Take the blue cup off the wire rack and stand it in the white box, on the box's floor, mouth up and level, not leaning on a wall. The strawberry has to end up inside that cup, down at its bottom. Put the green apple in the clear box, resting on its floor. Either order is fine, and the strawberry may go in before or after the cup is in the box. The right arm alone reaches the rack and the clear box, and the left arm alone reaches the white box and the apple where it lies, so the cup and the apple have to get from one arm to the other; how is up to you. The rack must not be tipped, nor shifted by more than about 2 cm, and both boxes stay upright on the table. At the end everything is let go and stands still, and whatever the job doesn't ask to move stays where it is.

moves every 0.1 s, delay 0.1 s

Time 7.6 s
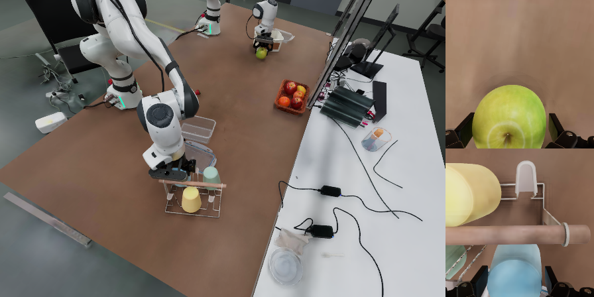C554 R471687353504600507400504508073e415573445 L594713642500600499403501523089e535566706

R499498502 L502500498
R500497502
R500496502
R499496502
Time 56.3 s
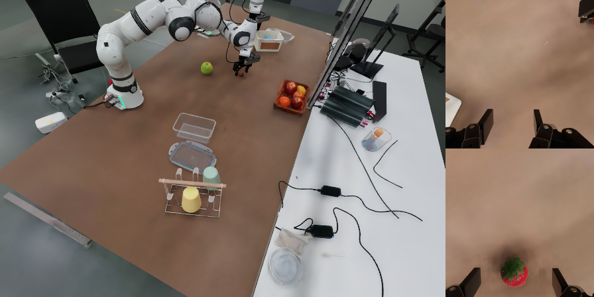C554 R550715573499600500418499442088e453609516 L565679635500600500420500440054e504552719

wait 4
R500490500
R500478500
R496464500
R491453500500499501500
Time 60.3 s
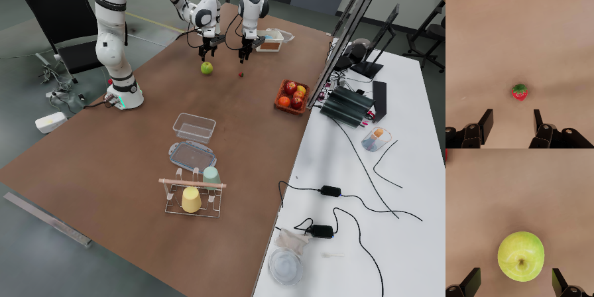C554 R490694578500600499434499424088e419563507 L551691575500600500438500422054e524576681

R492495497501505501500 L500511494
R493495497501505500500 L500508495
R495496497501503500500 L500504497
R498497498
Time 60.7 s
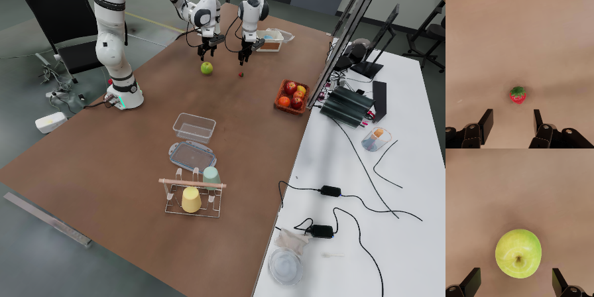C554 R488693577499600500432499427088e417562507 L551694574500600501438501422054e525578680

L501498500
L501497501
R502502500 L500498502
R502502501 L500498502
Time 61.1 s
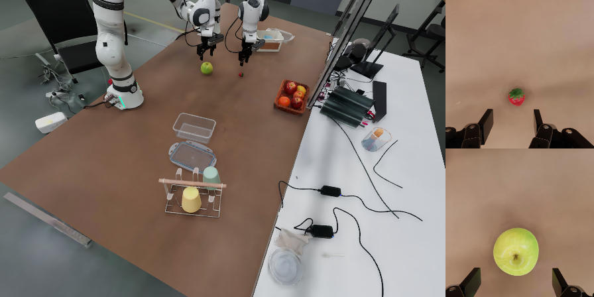C554 R488692576500600500431500428088e416561507 L551694573500600501438501422054e525578679

R502502501 L499498503
R501502502 L499499503
R501502502 L500499503
R501502502 L500499503
R501502502 L499499503
R501502502 L499499503
R501502502 L500499503
R501502502 L500499503
R501502502 L499499503
R501502502 L499499503
R501502502 L499499502
R501501502
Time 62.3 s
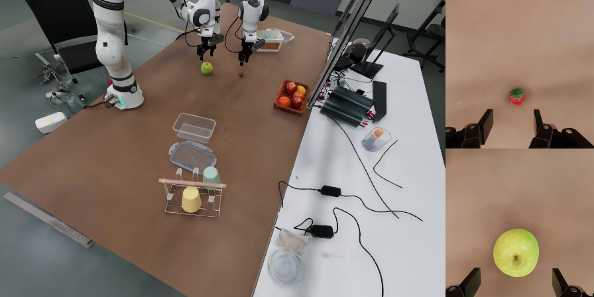C554 R488692576499600500431500428088e416561507 L551694574500600501438501422054e525578679

hold
R502499501
hold
hold
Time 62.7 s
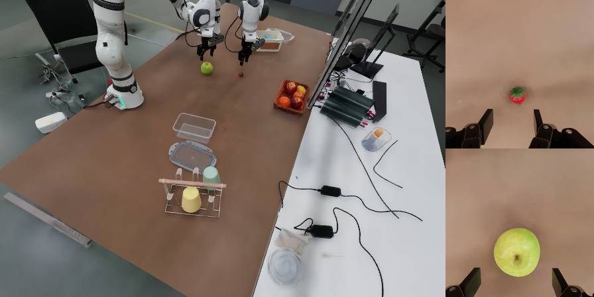C554 R488692577499600501431500427088e417561507 L551693574500600501438501422054e525578680

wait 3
R500510499 L500511500
R501520499 L499522500
R502532499 L499535499
R503537500 L499543495
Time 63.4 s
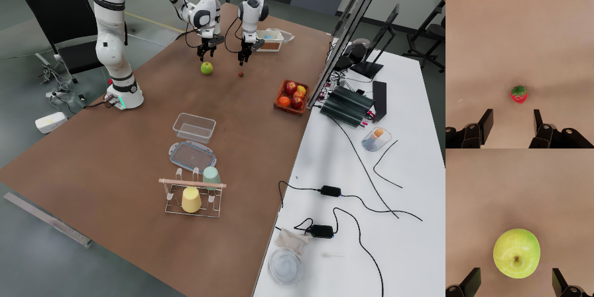C554 R488696577498600501431499428088e419563508 L551696576500600502438502422054e525579679

R503537499 L499545492
R503527499 L499536490
R504520500 L500530489
R504514500498501497500 L500524489
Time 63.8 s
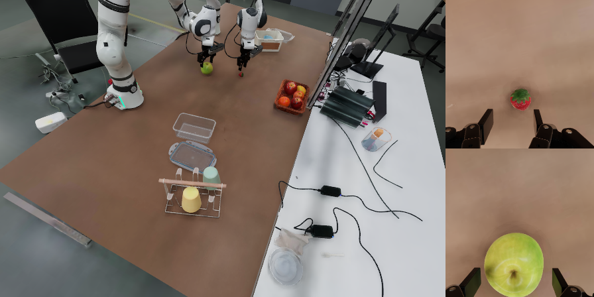C554 R488706577497600501432499427088e424566509 L550707577499600502438501422054e526582677

R504512500498502497500 L501521489
R504511500499502497500 L501520489
R504509501499502497500 L501518489
R504508500499501497500 L500517489
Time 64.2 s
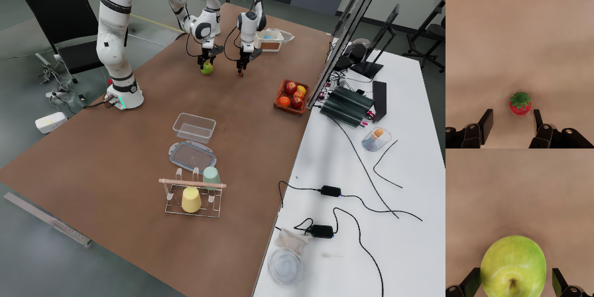C554 R488709577497600501432499427088e426568510 L551710577500600502438501422054e527584676

R503508500499501497500 L500517488
R503509500499501497500 L500517488
R503509500499502497500 L501518488
R503507500499502497500 L501515488
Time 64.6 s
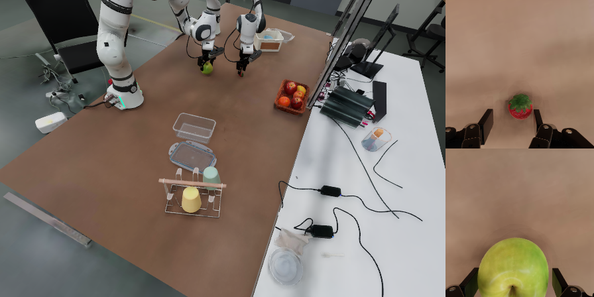C554 R488712577497600501432499427088e427569511 L550713577500600502438502422054e527585675

R503504500499502498500 L501513488
R503501500499501498500 L501510488
R503500500499501497500 L501508488
R503499500499501497500 L501508488
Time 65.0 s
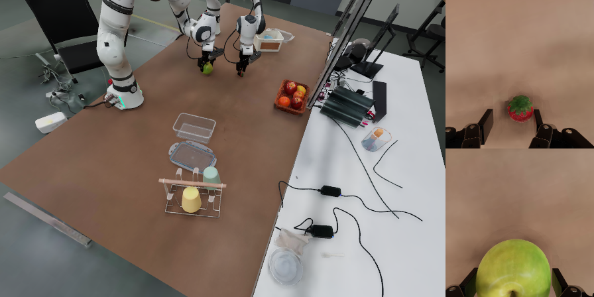C554 R488713577497600501432499427088e428570511 L550714577499600502438501422054e528586674

R503500499499501497500 L501508488
R502500500 L501508489
L501506491
L501503493
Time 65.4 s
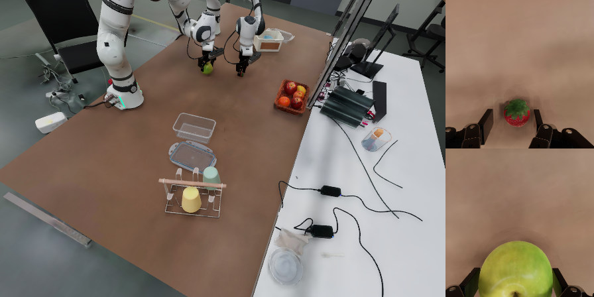C554 R489713577500600500431500427088e428570511 L550716575500600501438501422054e527587673

L502501496
R498500499 L501499499
R498500499 L501498501
R498500499 L500498502
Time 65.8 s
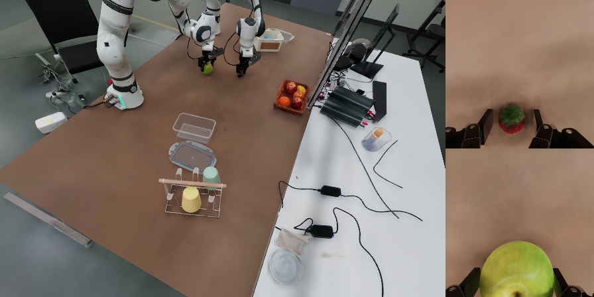C554 R489713577500600500431500427088e428570511 L551717573500600500438500422054e528588672

R498500499 L500498502
L499498502
L499498503
L499498502
L499498503
L499498503
L499498503
L499498503
L499498503
L499498503
L499498503
L499499502
L499499502
L499500502
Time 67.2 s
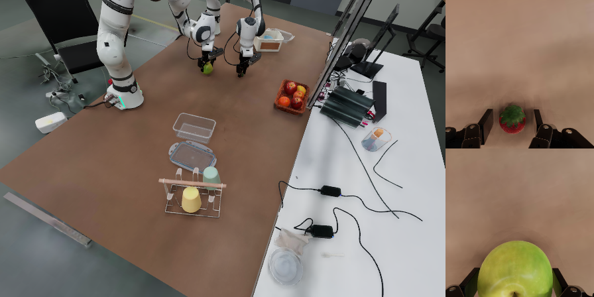C554 R489713577500600500431500427088e428570511 L551716573500600501438501422054e528588673

hold
hold
R500499499500500500460 L499500501499500501460
R500499499500500500460 L500500501499500501460
R500499499500500500460 L500500500499500501460
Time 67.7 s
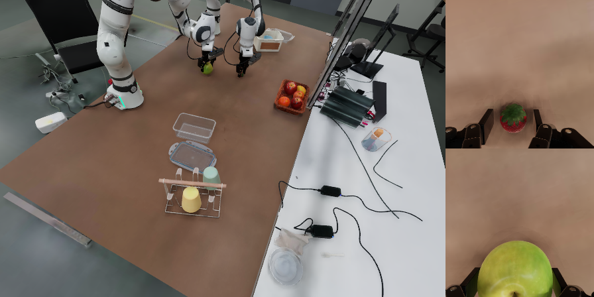C554 R489713577500600500431500427079e428570511 L551716574500600501438501422037e528588673

R499500499500500501460 L500500499499500501464
R499500499500500501460 L500500499499500501471
R500500499500500501460 L500500499499500501471
L500500499499500501471
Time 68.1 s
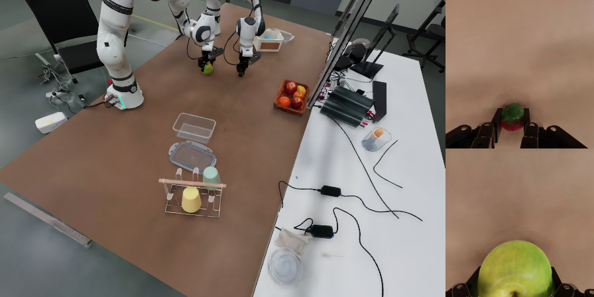C554 R489713577500600500431500427079e428570511 L551716574500600501438501422029e528588673

hold
hold
hold
hold
hold
